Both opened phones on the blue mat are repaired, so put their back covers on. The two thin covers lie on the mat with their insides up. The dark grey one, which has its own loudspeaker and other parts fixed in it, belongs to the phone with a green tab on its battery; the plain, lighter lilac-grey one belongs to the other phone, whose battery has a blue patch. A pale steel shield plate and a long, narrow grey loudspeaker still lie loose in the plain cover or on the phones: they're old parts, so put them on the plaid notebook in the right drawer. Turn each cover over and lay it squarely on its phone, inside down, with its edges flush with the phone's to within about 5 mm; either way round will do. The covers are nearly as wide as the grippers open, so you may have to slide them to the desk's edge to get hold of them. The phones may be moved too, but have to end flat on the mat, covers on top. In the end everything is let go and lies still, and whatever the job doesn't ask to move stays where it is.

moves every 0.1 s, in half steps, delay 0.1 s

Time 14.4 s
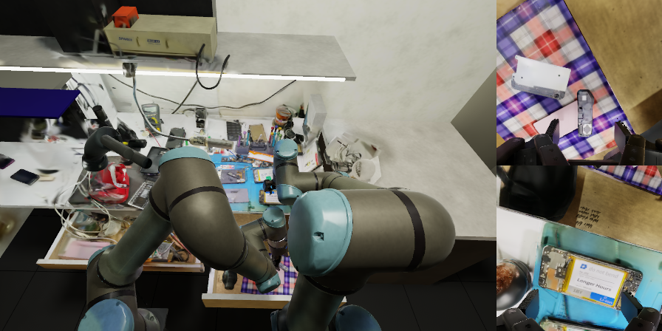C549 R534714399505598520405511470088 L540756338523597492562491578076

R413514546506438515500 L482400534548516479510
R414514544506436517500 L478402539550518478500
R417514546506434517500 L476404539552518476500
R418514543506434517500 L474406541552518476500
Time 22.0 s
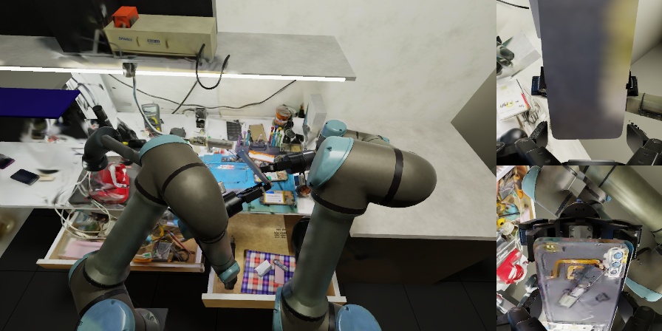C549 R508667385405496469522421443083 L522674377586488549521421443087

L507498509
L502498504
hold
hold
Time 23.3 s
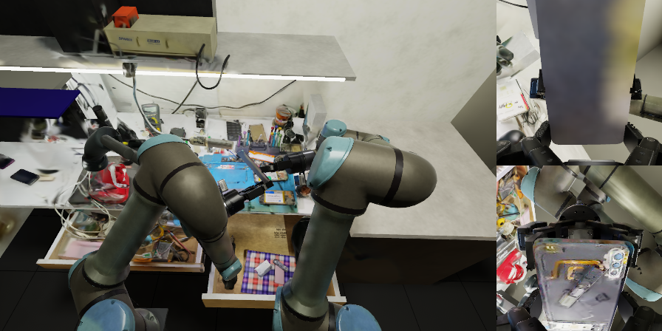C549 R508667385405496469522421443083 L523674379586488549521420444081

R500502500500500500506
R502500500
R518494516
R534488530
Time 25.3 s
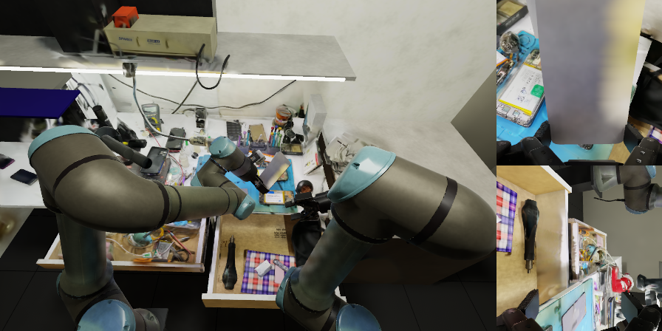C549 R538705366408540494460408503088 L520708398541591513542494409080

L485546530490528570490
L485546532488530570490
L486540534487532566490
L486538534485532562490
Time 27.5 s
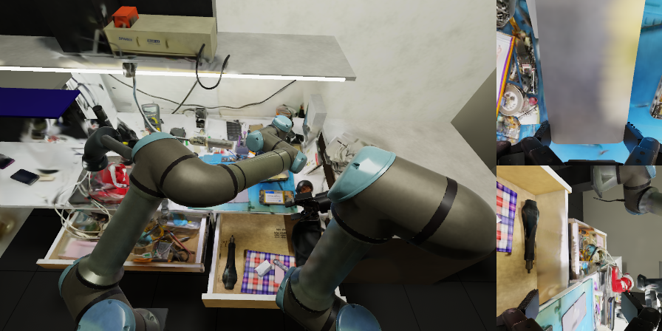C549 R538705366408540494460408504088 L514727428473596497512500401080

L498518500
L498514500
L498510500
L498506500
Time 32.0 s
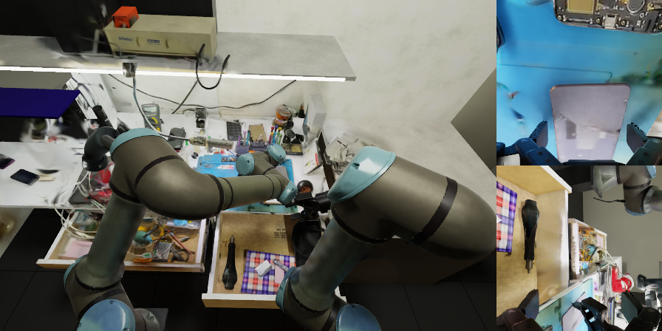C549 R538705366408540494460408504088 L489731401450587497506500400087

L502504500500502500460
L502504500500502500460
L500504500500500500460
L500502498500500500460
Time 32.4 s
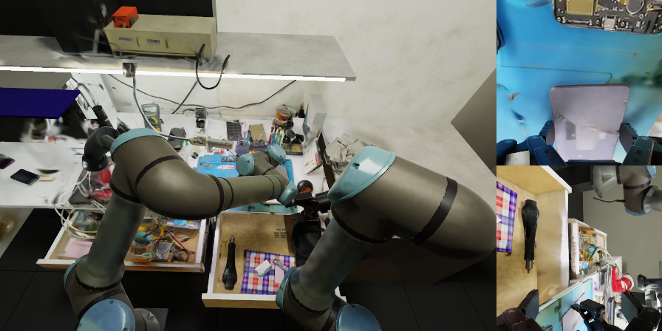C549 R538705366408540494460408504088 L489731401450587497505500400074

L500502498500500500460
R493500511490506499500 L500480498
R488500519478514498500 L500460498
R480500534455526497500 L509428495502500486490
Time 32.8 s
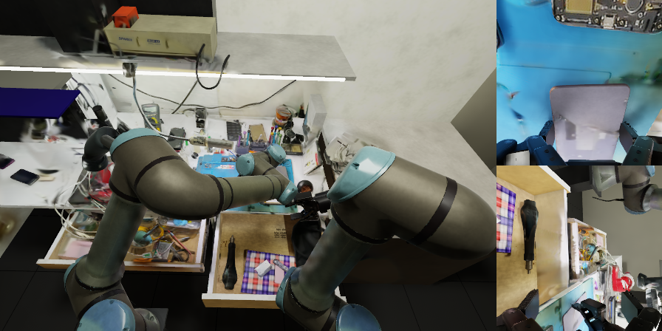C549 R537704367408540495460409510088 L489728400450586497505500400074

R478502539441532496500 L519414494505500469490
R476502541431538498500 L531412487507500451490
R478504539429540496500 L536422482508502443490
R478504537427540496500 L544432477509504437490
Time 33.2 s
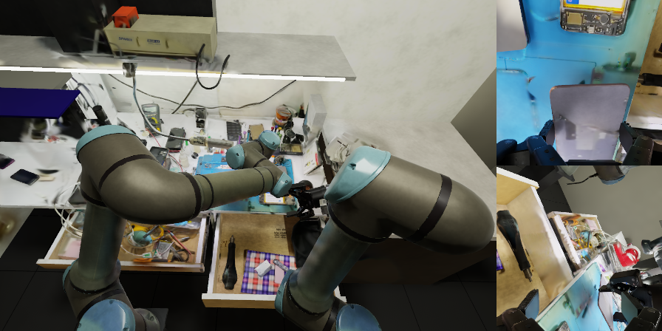C549 R533705374409541499465423554088 L494714398474597500505502400074

R476504535425540496500 L546438477507504435490
R478502537425540498500 L548448477507504433490
R478502539425542496500 L548452479504506431490
R476502539429540498500 L546456479504508429490
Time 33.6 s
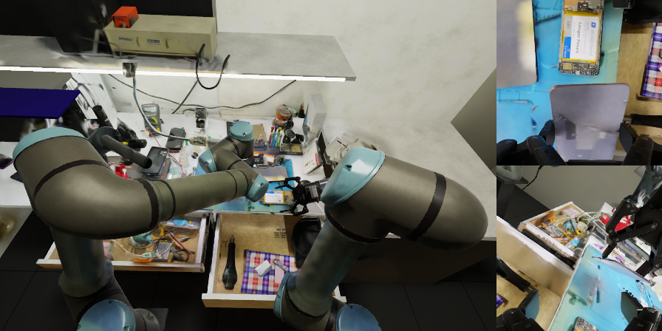C549 R529705381410543503483459590088 L503704394517598505503504400073

R474502541433538497500 L544458481502508429490
R478502537448528500500 L542462481502508427490
R483504530462520498500 L544464483500508428490
R492502515482510500500 L543470485498508432490
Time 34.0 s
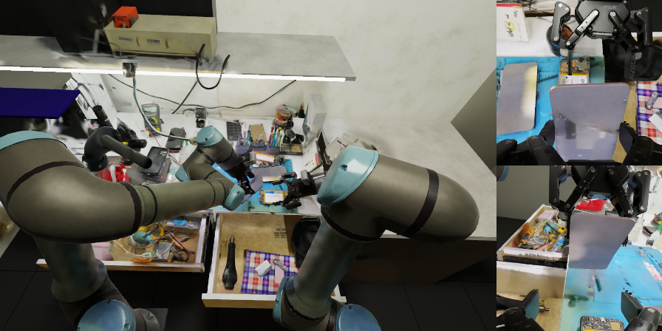C549 R525705387411546504501493600088 L511697390560580504500505400073

R497502506494504499500 L541472485497508436490
L533478488497506452490
L525484491498504466490
L514492496498502484490
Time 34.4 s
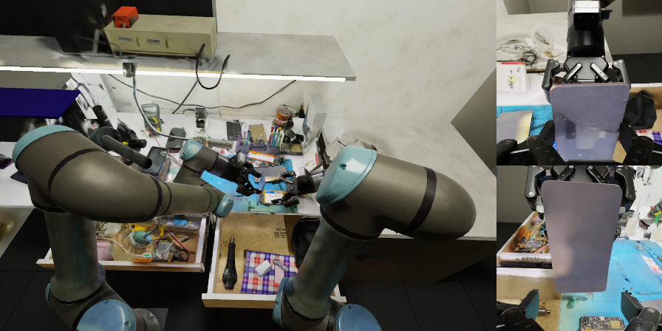C549 R525706388411546505503496600088 L518692388583556499497503400073

L504498500499500494490
hold
hold
hold
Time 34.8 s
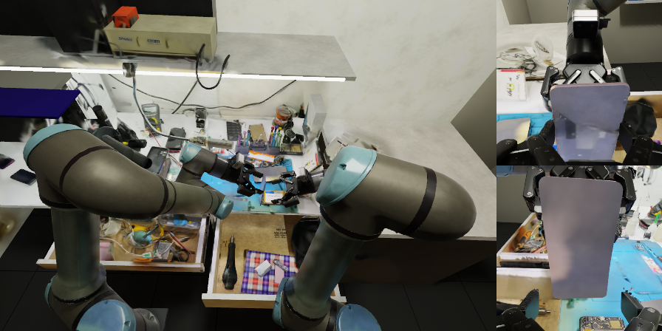C549 R525706388411546505503496600088 L519692388584554499497503400073

hold
R482500502
R464498502
R456498503
R464498502
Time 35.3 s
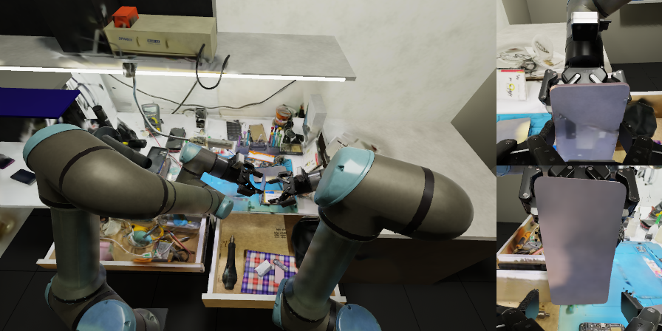C549 R520706389412546504503496600088 L519692388584554499497503400073

R474498501
R478498500
R486498500
R488498501
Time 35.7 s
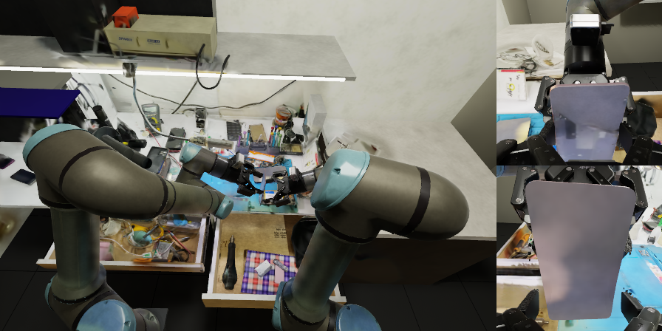C549 R516705389412546504503496600088 L519692388584554499497503400073

R494500501
hold
R500500500500500502460
R500500500500500502460
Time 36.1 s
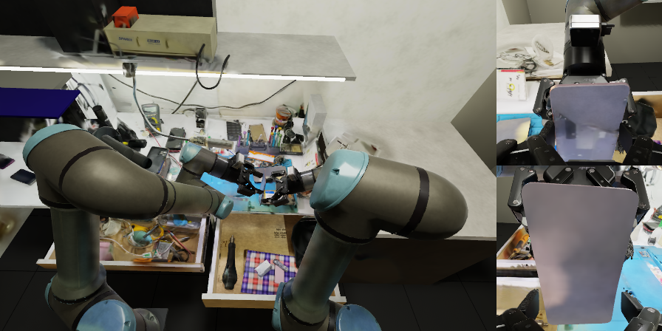C549 R515705389411546504503496600088 L519692388584554499497503400073

R500500500500500502460
R500500500500502500460
R500500500500502500460
R500498500500500500460
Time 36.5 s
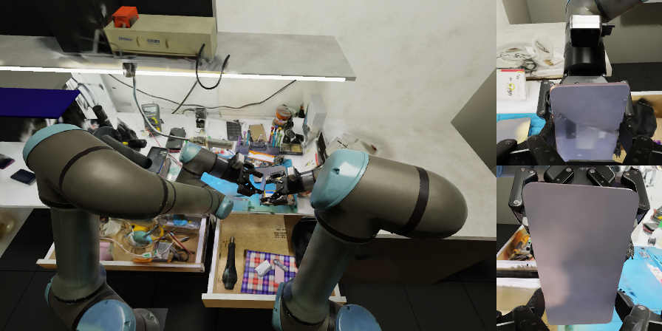C549 R515705389411546505504496600077 L519692388584554499497503400073

hold
hold
L500500502500500500460
L500500502500500500460
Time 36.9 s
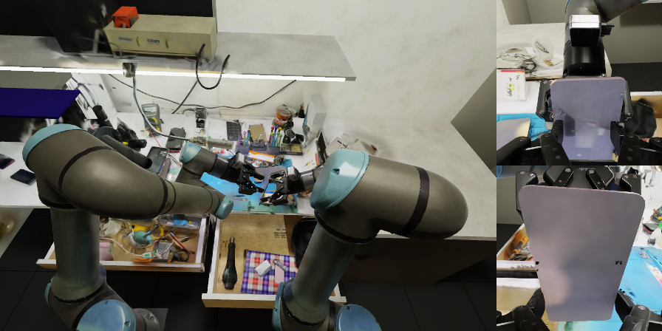C549 R515705389411546505503496600078 L519692388584554499497503400044

L500500502500500500460
L500502500500500500471
L500502500500500500485
L500502500500500500495
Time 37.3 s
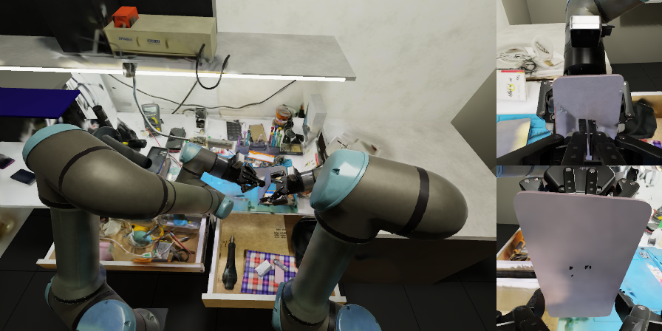C549 R515705389411546505503496600077 L519692388584554499497503400000

L500502500500500500540
L498500500500500500540
L498500500500500500540
L498500500500500500540
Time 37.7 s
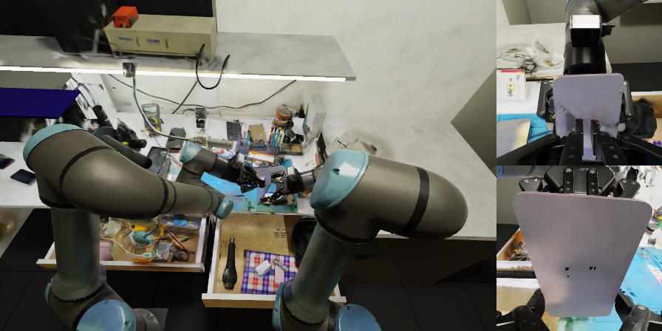C549 R515705389411546505503496600077 L519692388584554499497503400023

L480498500500500500540
L462498500500500500540
R510502497501502488490 L435516497504496496538
R521504494500502478490 L423534494505494491525
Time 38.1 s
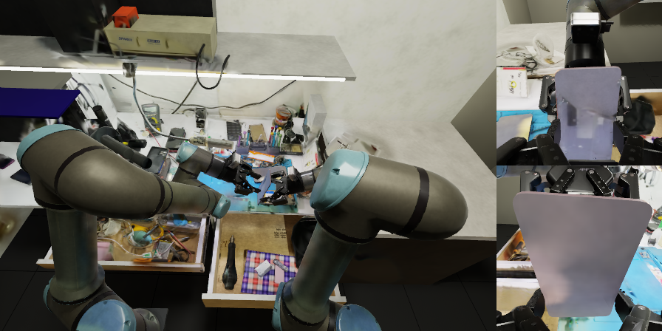C549 R515705389412547505503496600077 L513692388584554500497504400074

R535510488499502454490 L419558493507490487513
R541512485497500440490 L425568492507490487500
R544514483498502428490 L443560492505492491500
R547514485498502426490 L457544495504494496500
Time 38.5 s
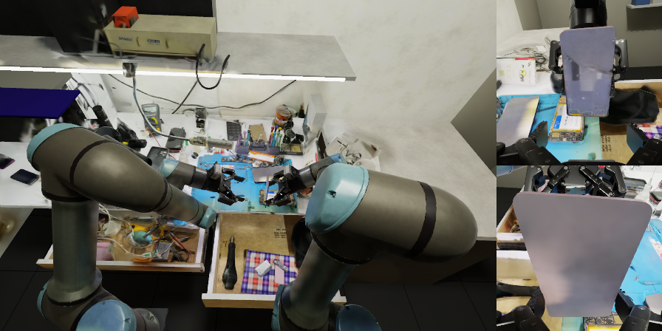C549 R522707386433574505503496600077 L499703386588547507504508400087

R545516487498502424490 L480520498
R543518489497502422490 L490510499
R543518489497502422490
R545518489497502422490
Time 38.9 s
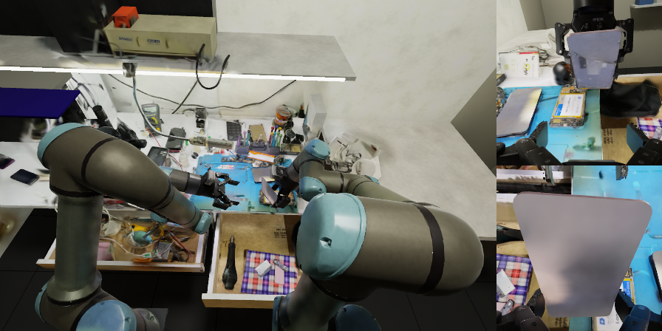C549 R530711383477597503502497600077 L496706386588546509505509401087

R545522491498502424490
R545526491496502424490
R545528491496502428490
R545528489494502432490
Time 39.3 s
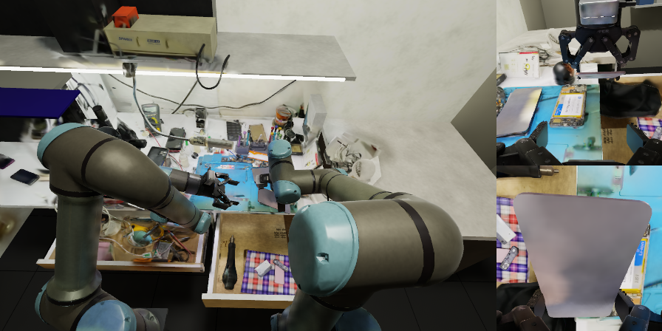C549 R539715381526597500502499600077 L496706386588546509505509401087

R537526490496502450490
R529520493498500464490
R516510496500500482490
R506506499499500492490
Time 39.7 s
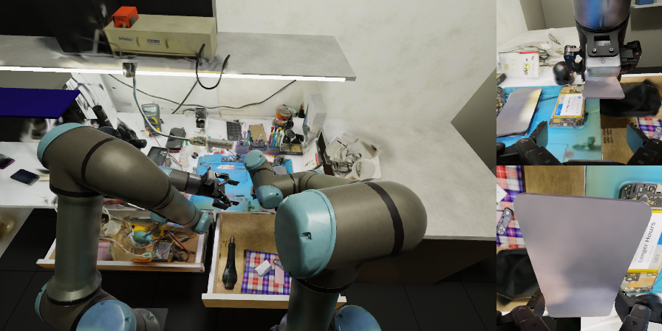C549 R545719379550587499502500600077 L496706386588546509505509401087

hold
hold
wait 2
R500500522502500496490
R502502540501500490490
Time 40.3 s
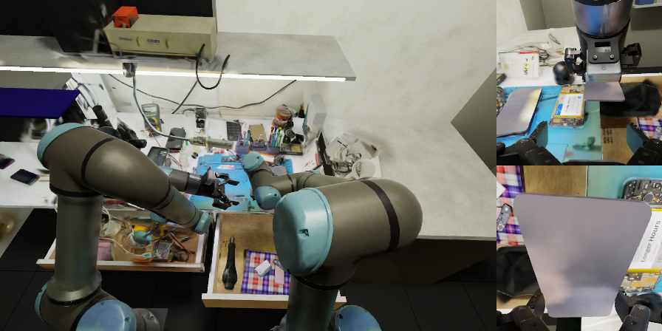C549 R545720380550586499503500600077 L496706386588546509505509401087

R504508570500498482490
R504514586499498476490
R501522584500498478490
R502526568500500482490
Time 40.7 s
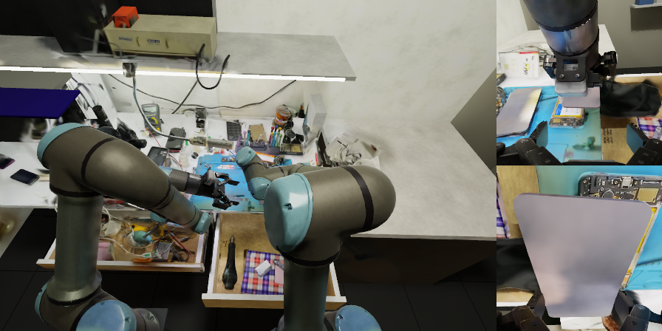C549 R545722394561579499502500600077 L496706386588546509505509401087

R500530538501500490490
R500532520
R498528504
R500522500
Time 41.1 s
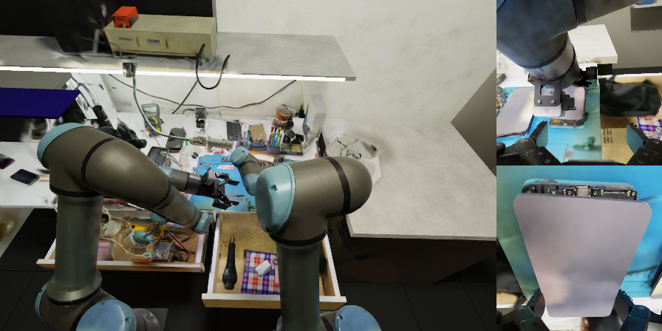C549 R545727400565576500502499600077 L496706386588546509505509401087

R500514498
R500512498
R500508498
R500504498
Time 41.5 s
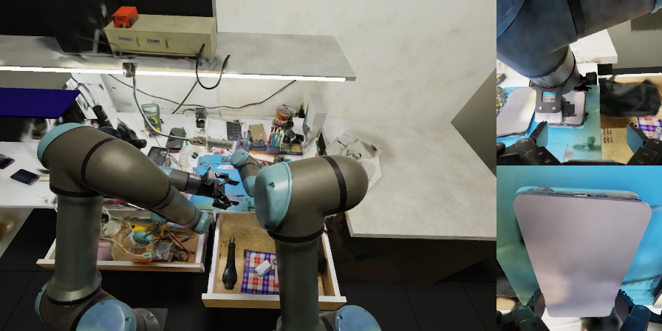C549 R545729400565576500502499600077 L496706386588546509505509401087

R500502498498500500514
R500502498498500500511
R500502498500500500511
R500500500500500500508
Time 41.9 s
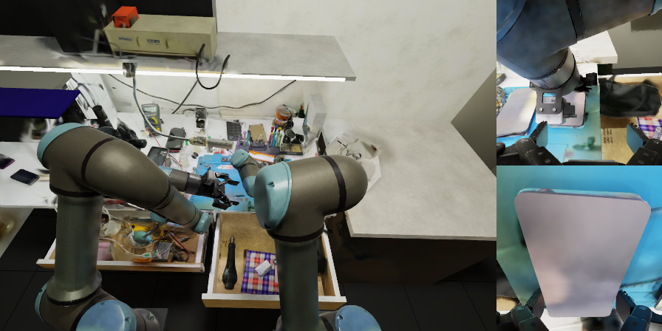C549 R545729399565576499502500600088 L496706386588546509505509401087

hold
hold
hold
hold
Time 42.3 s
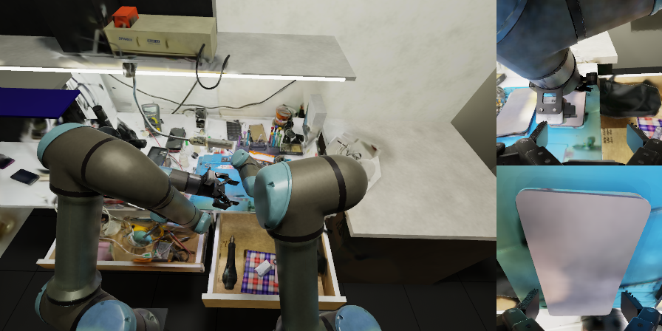C549 R545729399565576499502500600088 L496706386588546509505509401087

R500478500
R500456500
R498440496510494521500
R495442492521490544500
R483436494513494523500
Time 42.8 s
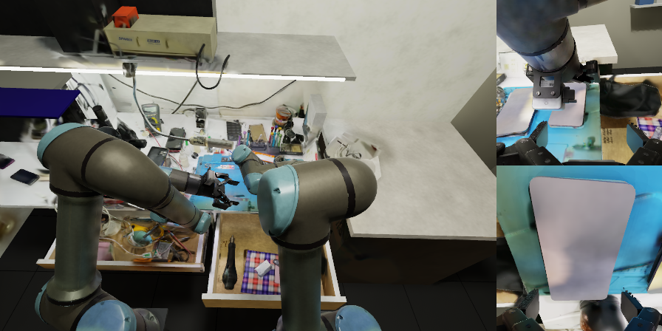C549 R545721399555583505499494600088 L496706386588546509505509401087

R472430499495502489500
R468446506486506467500
R479466506487506475500
R489490505494504487500
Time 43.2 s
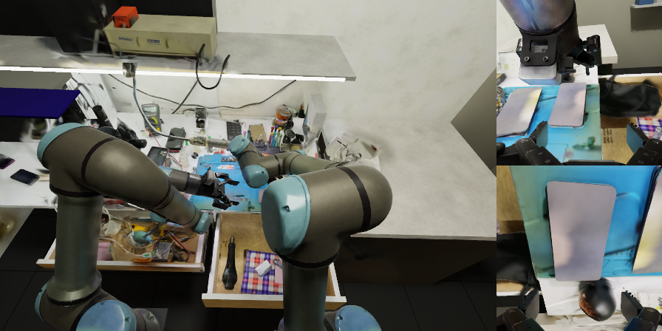C549 R540711399563578501501498600088 L496706386588546509505509401087

R496494504497502494500
hold
hold
hold
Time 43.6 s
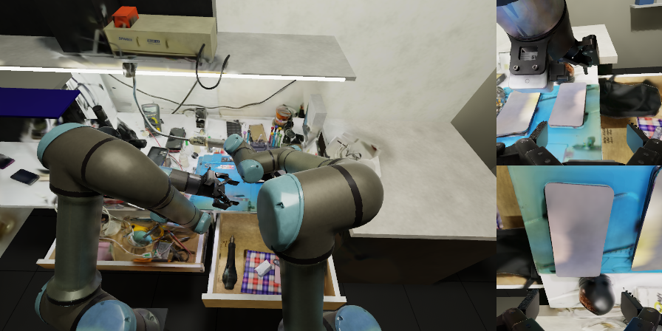C549 R540710399564576499502499600088 L496706386588546509505509401087

hold
hold
hold
hold
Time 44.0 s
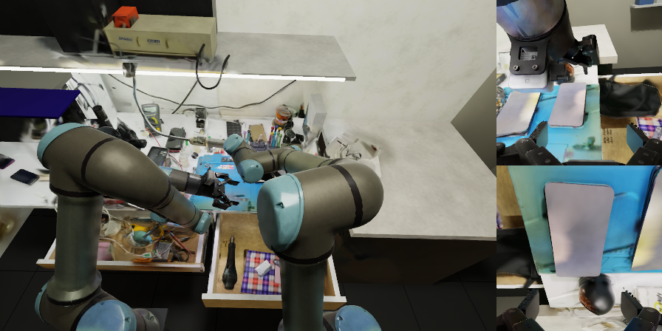C549 R540710399565576499502500600088 L496706386588546509505509401087

hold
hold
hold
hold
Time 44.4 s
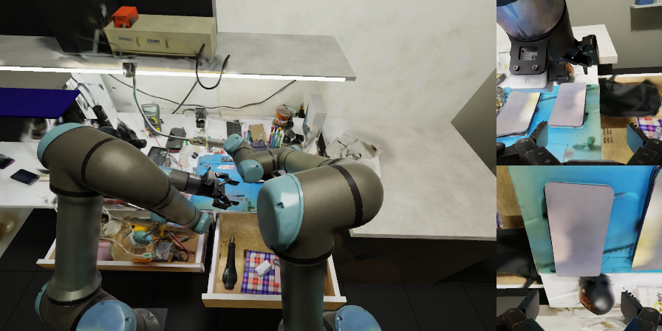C549 R540710399565576499502500600088 L496706386588546509505509401087

hold
hold
hold
hold
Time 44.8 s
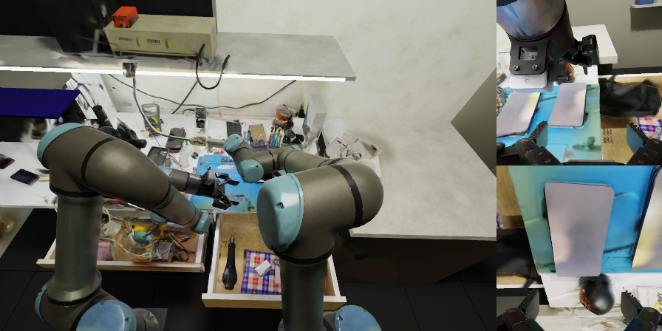C549 R540710400565576499502500600088 L496706386588546509505509401087

done
